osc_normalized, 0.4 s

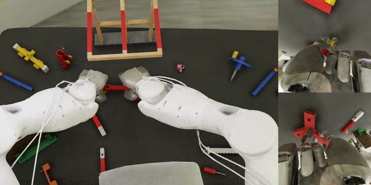R 514 95 39, 2 22 -98, -99 -12 -5, 11, tips -44 -82 193, -43 -99 194, -28 -73 99, -8 -77 94, 10 -85 84. L 503 176 37, -1 -1 -100, 99 14 -1, 20, tips -46 79 192, -47 107 191, -28 77 99, -7 79 94, 11 85 83. Camera 170 35 1015, 32 1 -95, 2 -100 0

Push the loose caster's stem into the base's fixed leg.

[0.000, 0.001, 0.003, 0.000, 0.000, 0.000, 1.00, 0.000, 0.000, 0.000, 0.000, 0.000, 0.000, 0.000, 0.000, 0.000, 0.000, 0.000, 0.000, 0.000, 0.000, 0.000, 0.003, -0.014, 0.018, -0.043, 0.011, 0.012, 1.00, 0.000, 0.000, 0.000, 0.000, 0.000, 0.000, 0.000, 0.000, 0.000, 0.000, 0.000, 0.000, 0.000, 0.000, 0.000]
